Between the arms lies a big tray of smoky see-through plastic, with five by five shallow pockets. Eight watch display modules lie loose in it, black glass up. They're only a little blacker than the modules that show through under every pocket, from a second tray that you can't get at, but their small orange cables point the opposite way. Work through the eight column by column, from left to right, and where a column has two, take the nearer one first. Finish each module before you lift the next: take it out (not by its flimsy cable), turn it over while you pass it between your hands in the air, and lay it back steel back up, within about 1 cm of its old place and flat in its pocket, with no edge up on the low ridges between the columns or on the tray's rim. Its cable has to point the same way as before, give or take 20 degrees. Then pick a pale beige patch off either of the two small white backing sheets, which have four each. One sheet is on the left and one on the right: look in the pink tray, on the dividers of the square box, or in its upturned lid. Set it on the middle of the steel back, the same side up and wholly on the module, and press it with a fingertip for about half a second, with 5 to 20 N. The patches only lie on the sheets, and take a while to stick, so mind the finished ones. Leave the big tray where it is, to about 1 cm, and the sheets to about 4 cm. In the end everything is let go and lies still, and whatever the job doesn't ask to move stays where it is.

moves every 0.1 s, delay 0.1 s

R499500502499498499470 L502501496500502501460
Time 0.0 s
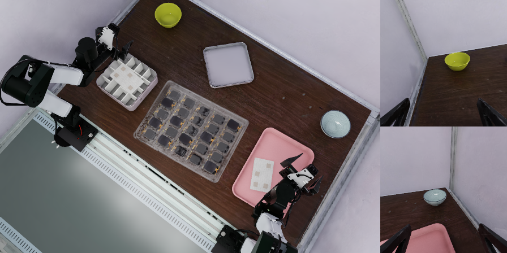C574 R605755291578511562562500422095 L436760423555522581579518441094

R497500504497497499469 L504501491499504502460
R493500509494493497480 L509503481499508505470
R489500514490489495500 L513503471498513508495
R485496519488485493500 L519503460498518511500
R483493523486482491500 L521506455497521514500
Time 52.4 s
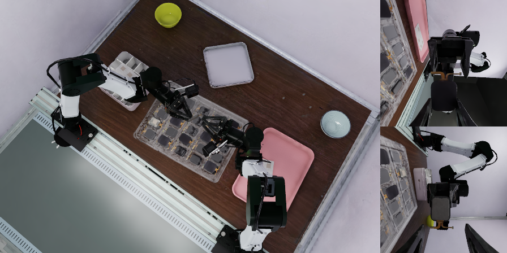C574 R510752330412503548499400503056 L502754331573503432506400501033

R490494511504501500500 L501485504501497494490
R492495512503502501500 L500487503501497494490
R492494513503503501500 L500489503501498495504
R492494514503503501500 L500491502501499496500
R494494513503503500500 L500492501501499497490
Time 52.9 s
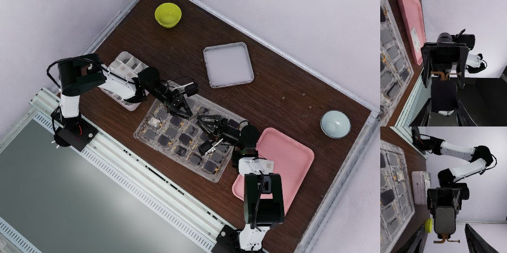C574 R506752330411502545499400501056 L502752332575500434502400502033

R497494512503503500500 L500494501
R499495511502504500500 L500495501501500499504
R500496510502504500500 L499496500
R500496510502504500500 L499498500501500500490
R499496509502503500500
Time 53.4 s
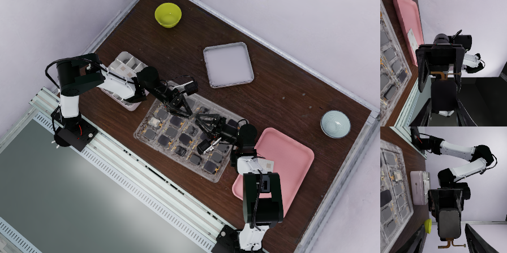C574 R505751331411501545499400500056 L502750332575499434499400501033

R499497508502503500500 L500503500500500501504
R500499505 L500505500
R501500503 L500505500500501502490
R501500501 L500505500
L500505500500500502504
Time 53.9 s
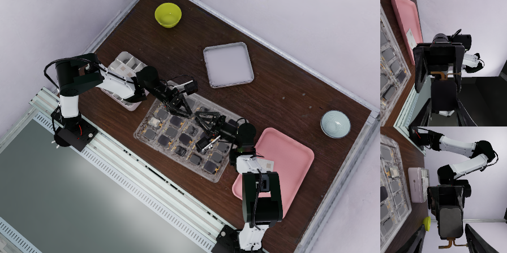C574 R505751333412501548499400499056 L502749332575499434499400501033

L500503499
L500502499500500500490
hold
L500501500500500500504
R500499500
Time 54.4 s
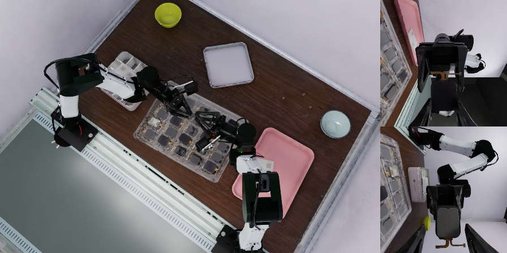C574 R505751333412501548499400499056 L502750332575500434500400501033

R499498500 L500501500500500500490
R499497500
R499496501 L500501500500500500504
R499497501
R499497500 L500501500500500500490
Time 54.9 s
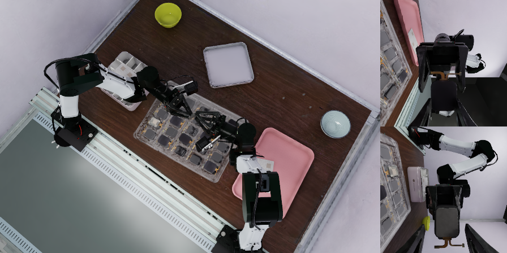C574 R505750334412500548499400498056 L502750332575500434500400501033

hold
hold
L500501500500500500504
hold
L500501500500500500490
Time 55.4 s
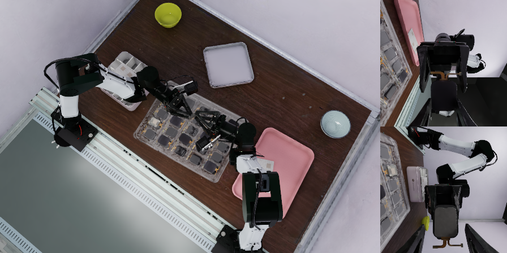C574 R505750334412500548499400498056 L502750332575500434500400501033

hold
hold
R499498499 L500500500500500500504
R500498500
R500497500 L500500500500500500490
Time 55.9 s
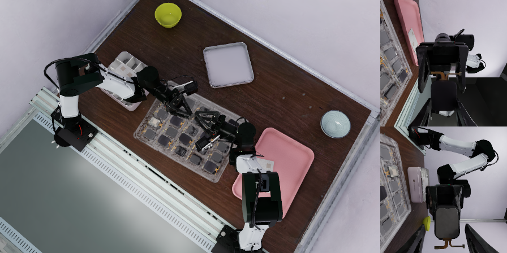C574 R505751334412501548499400499056 L502750332575500434500400501033

R500497500
R500497500
R500497500
R500497500
R500497500
R500497500
R500498500
hold
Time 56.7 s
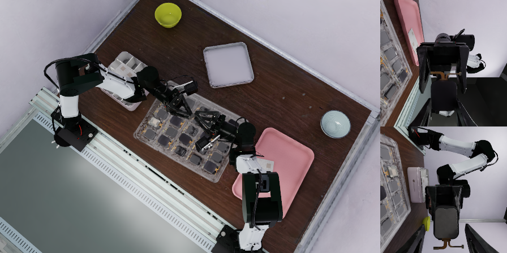C574 R505750334412501548499400499056 L502750332575500434500400501033

hold
hold
R500500500500500500470 L500500501
R500500500500500500470 L500500502
R500500500500500500480
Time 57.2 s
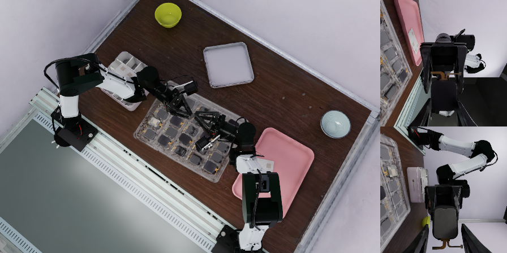C574 R505750334412501548499400499040 L502750332575500434500400501033

R500500500500500500493
R500500500500500500493
R500500500500500500493
L501500501500500500514
L501500501500500500513
L501500501500500500511
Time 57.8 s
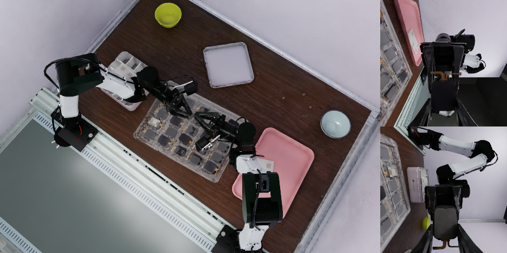C574 R504750334412501548499400499033 L502750332575500434500400501039

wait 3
L497499503
L494499506
R499501501498501500490 L486500512501500501500
R497502503496502500490 L478501516503501502500
R494506506491504501490 L469502521507501505500
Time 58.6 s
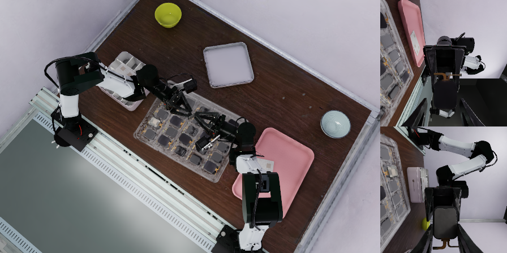C574 R504750334412501548499400499033 L501751336576501436501400500045

R492508510486507501490 L464498523510502507500
R491512514480510501490 L461498522514502511500
R491515516476512502490 L459506520517503516500
R491517518473514502504 L458516518517503521500
R491521519471515502500 L458520519518504523500
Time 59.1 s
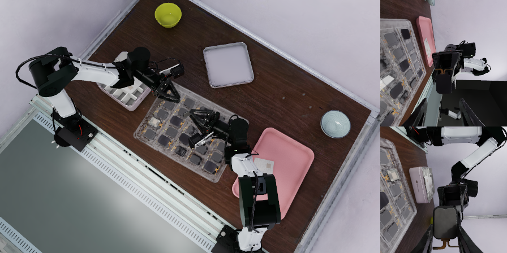C574 R500752337416508553499401514033 L491750348579515440508401485045

R491523519469516502490 L455520522518503525486
R492523518469516502490 L450518523520503526486
R492523517469516502490 L447516524521502526491
R493524516469516502490 L445515523522502526500
R493525516469516502504 L444515520521502526500
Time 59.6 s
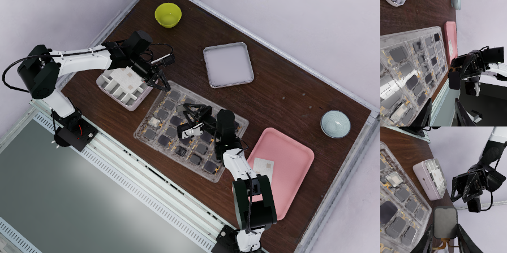C574 R494756344425525561505410543033 L480754360573545449529411464032

R492528516468516502500 L446514517520502525500
R492533515467516502490 L448511518520502524500
R492540514466516502490 L451507521520502523500
R493547512464516501490 L453505523521501522500
R493548511464516501490 L453504524521501522500
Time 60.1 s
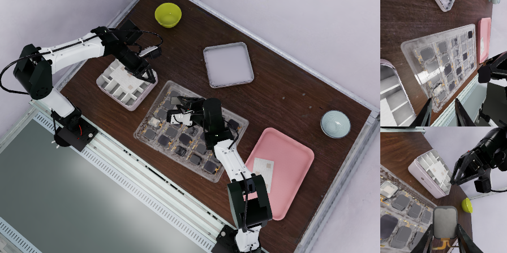C574 R489757351433541563516426565033 L465760371558573465550434444032

R492545511465516501490 L453504524521501522500
R492543510466516501490 L453502526521500521500
R492543508465515501490 L454501528521500521500
R492544507465515501490 L454500528521500521500
R492545506465515500490 L455500528521500521500
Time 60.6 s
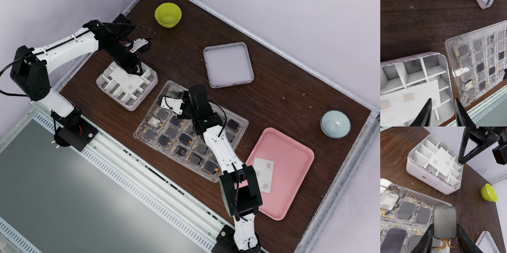C574 R484764357442559556529450582033 L451764383539591486562463432032

R492546504465515500490 L456499529521499521500
R492547502465515500490 L460502525518499520500
R494547499466514499490 L463506521514499519500
R498543494472511499490 L472505512509500515500
R501544490476509498490 L477510505504500513500
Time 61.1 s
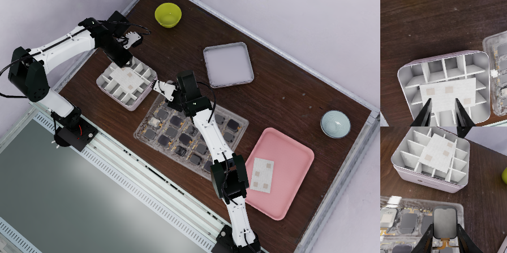C574 R478770364448573545542476588033 L440766394520598508568492427032

R503544487479507498490 L482515500500500511500
R501539492482506498490 L484519498497500511500
R500535494486504499490 L486518497496500509500
R501534493488503499490 L488516496496499508500
R502533491490502499490 L490513495496499507500
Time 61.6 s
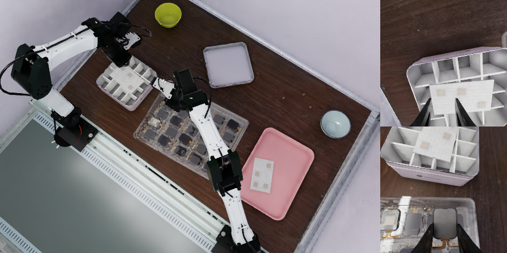C574 R478776363451580536548490587033 L437770396512599509568499426032

R501531494491502499490 L491513494496499506500
R501532495492501499490 L491514493495500507500
R501534495492501499490 L491514493495500506500
R501532495492501499490 L491512493496500506500
R500527495493501499490 L492509493496500505500
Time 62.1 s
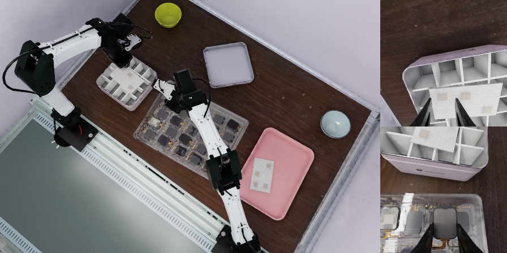C574 R479780362452582532548493587033 L436774396508599506568499426032

R500524496494501500490 L492506493497499505500
R500522496495501500490 L492504493497499504500
R500521497495501500490 L492504493498499504500
R500521497495501500490 L492503493498499504500
R500520497495501500490 L492503493498499504500
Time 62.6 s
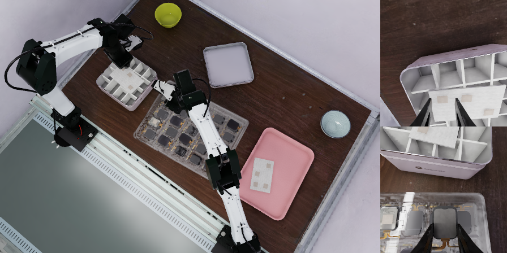C574 R479782362453583531549495587033 L436775396507600505567499426032

R500515497496501500490 L494502494498499503500
R499505498 L495501494498499502500
R499497500 L496501495
R499495500 L497500497
R499495500 L499499498
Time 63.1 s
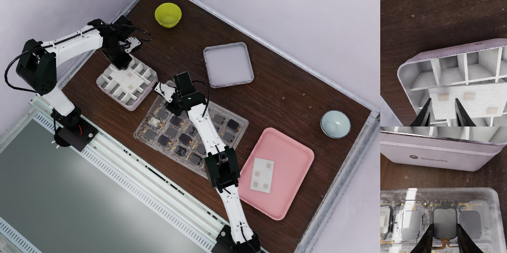C574 R479788361454584528550498587033 L434776394504600504568500426032

R499495500
R499495500 L501498500
R499495500 L501498501
R499495500 L501498501
R499495500 L501498501
R499496500 L501498501
R499496501 L501498501
R500496501 L501498501
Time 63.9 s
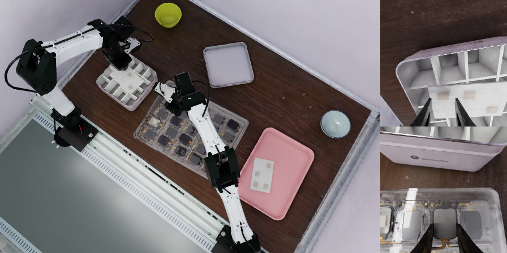C574 R479788361454584528550499587033 L434776394503600503568500427032

R500496501 L501498501
R500497500 L501498501
R500498500 L501498501
R500498500 L501499500
R500498500
R500498500
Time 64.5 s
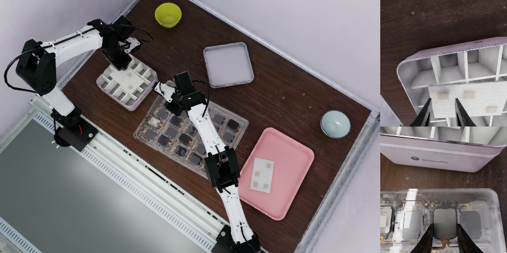C574 R479787361453584528550499587033 L434776394504600503568500427032

R500498500
R500498500
R500501500 L500503501499495501495
R499503500 L500506501498490502495
R499506500499500499490 L500509501497486502500
R499506500 L500509501497488502500
R499507500 L499512500496491503500
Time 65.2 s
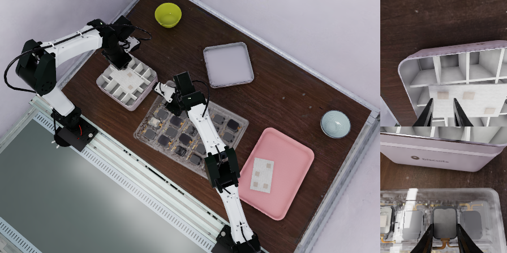C574 R479787361454584528550499587033 L434776394504600503573500432027

R500511500 L500513500496495504500
R501512500 L500512500496497503500
R501512500 L500510500497498503500
R501512500 L500507501498498502500
R501512500 L501505501
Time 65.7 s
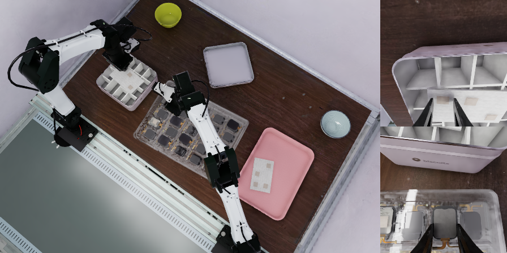C574 R478787361453584528549499587033 L433778394501600501577499436027

R501512500 L500505501
R501512500 L500505501
R501512500 L501504501
R501511499 L501502501
R501510499 L501502501
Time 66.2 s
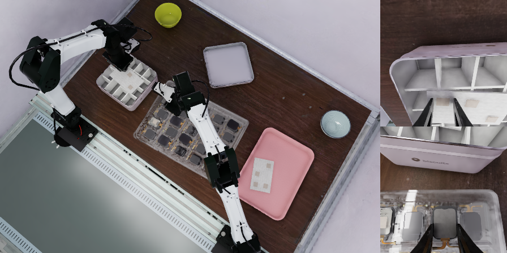C574 R478787361453584528549498587033 L433779394500600499577499436027

R501510499 L500502502
R501508499 L501502502
R501507499 L501502501
R501504499 L501502501
L501502501
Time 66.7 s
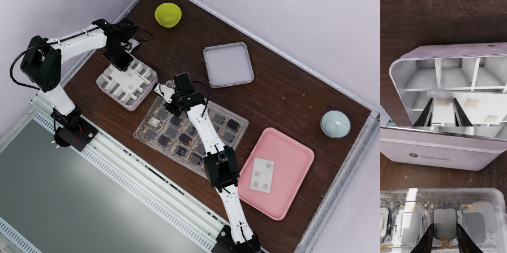C574 R478790361454584527549499587033 L433779394500600499577499437027

L500502501
L501502501
R501500500500500500514 L501502501500500500483
R501500500500500500507 L501502501500500500483
R501500500499500500505 L500502501500500500489
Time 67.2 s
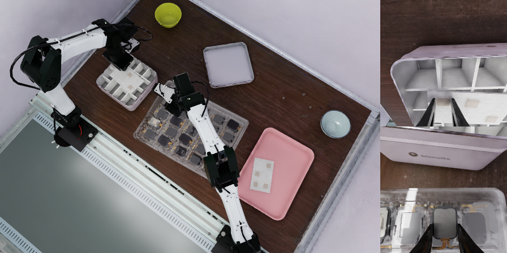C574 R478790361454584527549499587039 L433779394499600499578500437019

L501502500500501499495
L501502500500501499495
L501502500500501499495
L501502500500501499505
R501494500500500500500 L501502500
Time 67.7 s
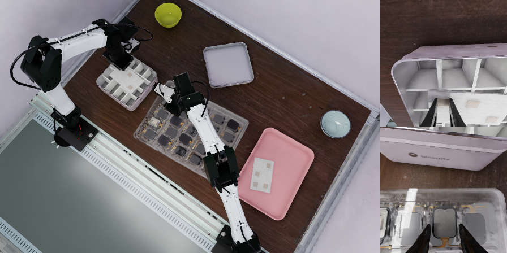C574 R478790361454584527549499587040 L433779394499600499578500437016

R500489500501500500500 L501502500
R500475502504500501500 L501497501502501498500
R499461504507500502500 L502492501503501497500
R502443504511500504500 L505482501507502494500
R504426505514500505500 L508472501510504491500
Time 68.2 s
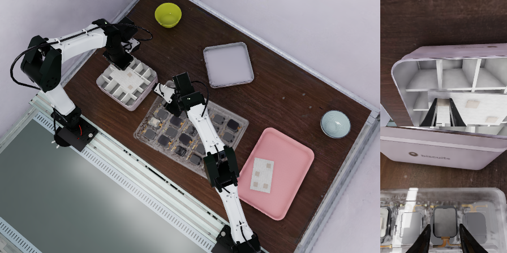C574 R478790361454585527549500587040 L433779394499600499578500437016

R504428505514500505500 L507472501510504491500
R509425504519498505500 L512471496510508491500
R516436495521497504500 L515476492509512492500
R516453493517497502500 L514483492507512495500
R522454494520496503500 L515487490506514496500
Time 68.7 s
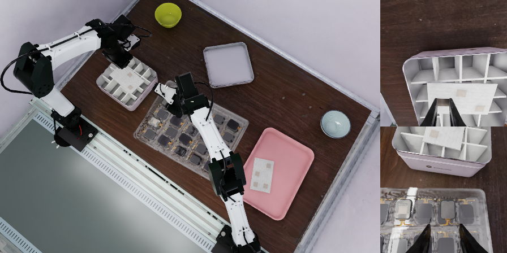C574 R481777355452582531548494588040 L437772394507599508574500433016

R526454497524495503500 L516491489505516497500
R533463486523494502500 L519493488505518497500
R534460485524493502524 L521494487505520497500
R531455487527492502524 L521494488505520497500
R530457485527491503516 L521495487505521498500
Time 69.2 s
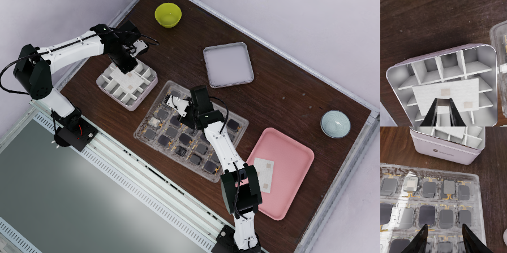C574 R493773346452579539544483588056 L443771389510599509561501421016

R519462491522492503500 L516496492504516498500
R519464490522492503500 L516497492504516498500
R521466488522491502500 L517497493504516498500
R528471477522490501500 L521498490504519498500
R522469485519492502500 L518497492504516498500
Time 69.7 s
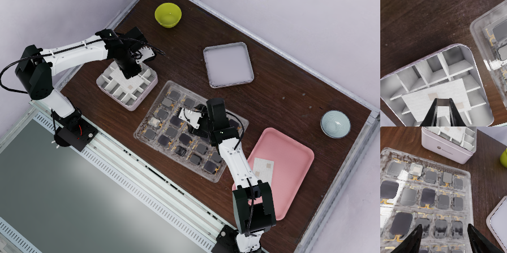C574 R503769338450572548538468587064 L448771384512599508546502411016

R521466487521492502500 L519496494504516498500
R521468484521491502500 L521494494504516497500
R527474474521490501500 L525494492504519497500
R522473481518492501500 L521493494504516497500
R521471482520491500500 L520494493504516497500
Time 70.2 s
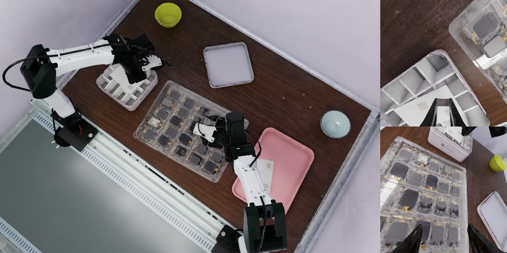C574 R515766329448566554533457584064 L454773379512599507529503404016

R519473480520490500500 L520494493504516497500
R526478471520489500500 L524494490504519497500
R521478479517492500500 L521494493504516497500
R520477479519491500500 L521494493504516497500
R519478476519489499500 L521494492504517497500
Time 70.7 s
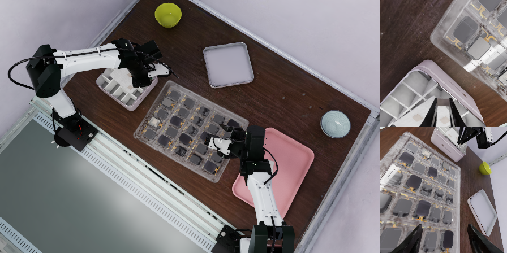C574 R525762321446559560528445579064 L459774375512599506513504401016

R525481468519488499500 L524494490504519497500
R530479467520489499500 L528495487504522497500
R527481464520488499500 L529495486505524497500
R516486467516488499500 L526494489504521497500
R505490475511489500500 L528494487504523497500
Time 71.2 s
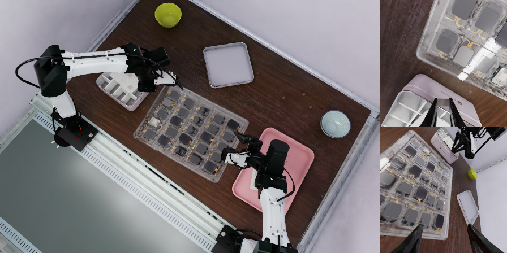C574 R538758312444549567522431569064 L466775370513599505491506401016

R495492484507490501500 L530495485504525497500
R492495489505492502500 L532497482504528497500
R492495491504494502500 L531499480504528498500
R493495492503496502500 L525504485503524500500
R494496493502497502500 L520507489502520501500
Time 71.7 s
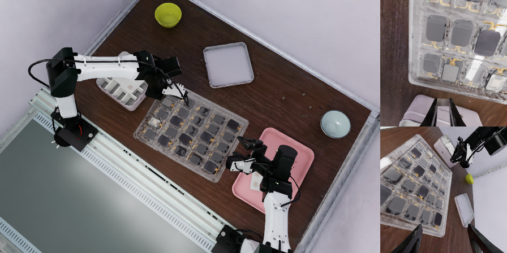C574 R540756309440545566517426566064 L476777363513599504464508407016

R496496494502498502500 L511512493501514503500
R497497496 L505513496500510503500
R499498498 L503510497500507503500
L503505498500505501500
R502499501 L504502499500504500500
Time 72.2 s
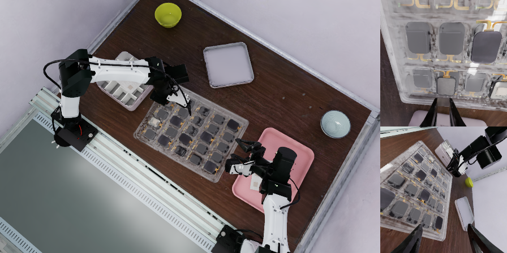C574 R538756307437543565516426565064 L478784361507600502453505412016

R502499501 L503501499500504500500
R502499501 L503502499500504500500
L503503499500504500500
L503503499500503501500
L504501499500503500500
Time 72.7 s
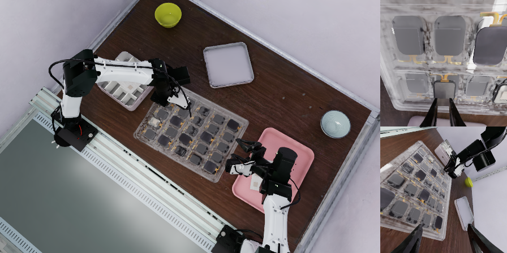C574 R538755307437543565516426565064 L477787361503600501452502412016

L505498499500503499500
L504495499501503498500
L504493499501503498500
L504493499501503498500
L504493499501503498500
L504493499500503498500
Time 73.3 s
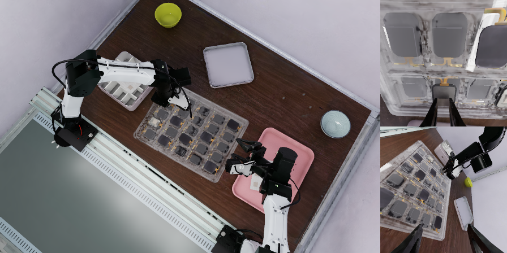C574 R538755307437543565516425565064 L477789361502600500451501413016

L503494499
L502495500
L500496500
L500496500
L500496500
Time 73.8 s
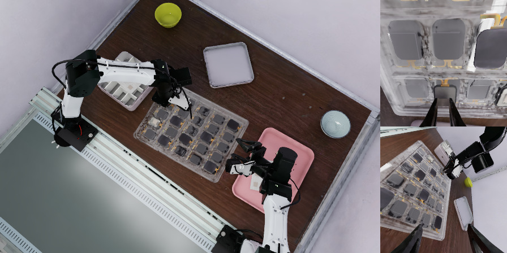C574 R538755307437543565516425565064 L478788361503600501449502414016

L500497500
L499497500
L499497499
L499497499
L499498499
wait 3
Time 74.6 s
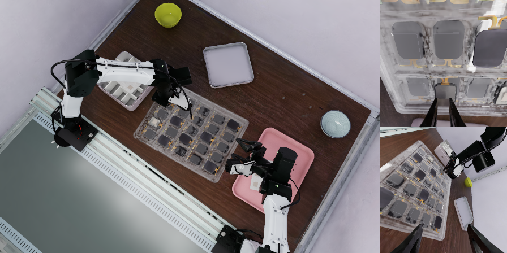C574 R538755307437543565516425564064 L478787361503600501449502414016

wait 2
L499503500
L498505500500499501500
L498507500
L498508500499499502500
L498508500
L498508500
L498508500
L498508500
L498508500
L498508500
L498507499
L498507499
L499505499
L499502499
hold
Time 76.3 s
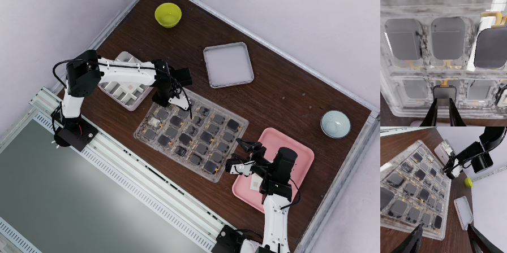C574 R538755307438543565516425565064 L478789361502600500449501414016

hold
hold
L500501501500500500514
L499501502500499500507
L499501502501499500505
L500501501
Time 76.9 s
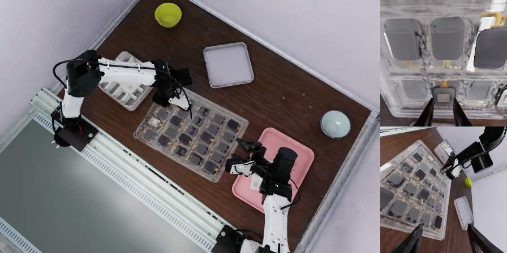C574 R538755307438543565516425565064 L478789361502600500450501414025

hold
hold
hold
L500500501501500500482
L500500501500500500482
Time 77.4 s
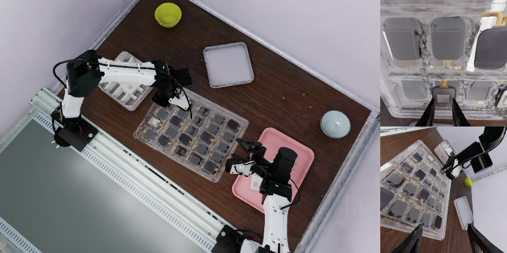C574 R538755307438543565516425565064 L478789361502600500450501413020

L500500501500501500490
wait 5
L498503500500500501500
L497505500
L495508499500500503500
L494509499500500504500
L494510499499500504500
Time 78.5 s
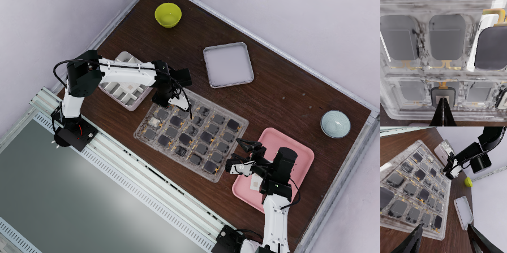C574 R538755307438543565516425565064 L477790361501600500450500413002

L495509499499500504500
L493511499499500504500
L491513498499500505500
L491514498499500506500
L489516498499500506500
L487519498499500507500
L487519497498500508500
L485522497498500509500
L483524497498500509500
L483525496498500510500
L500500500500500500500
hold
L500500500
L499499500
L499498500
L499497500
L499497500
L502483500501500496500
L506469501502500492500
L508459502503500489500
L509449502503500486500
L507457495502500487500
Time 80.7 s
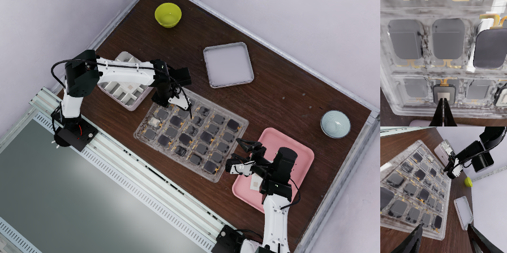C574 R538755307438543565516425565064 L478787361505600501450503413002

L503471487500500490500
L499486472497500491500
L496495459494500490500
L500493464494500490500
L505488462493499487500
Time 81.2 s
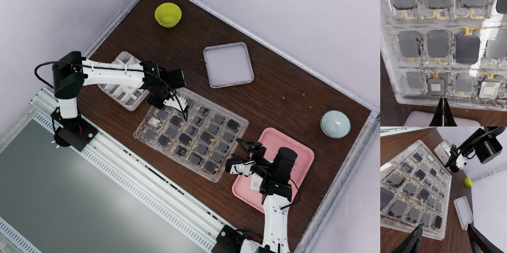C574 R538755307438543565516425565064 L476782354512599500449506414002

L510487462492497484500
L506491457491497485500
L505491450490498484540
L508490450490497484540
L508490455490497484528
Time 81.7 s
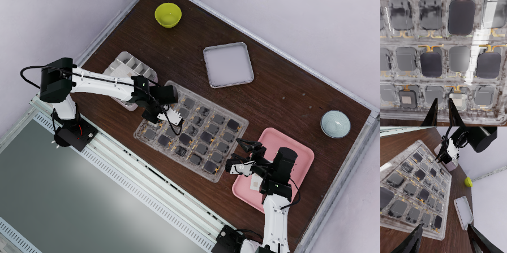C574 R538755307438543565516425565064 L474783340521597493449505414028

L510488468492496486500
L511489474493496488500
L510491477493496489500
L508493477494498491500
L506493478494499492500
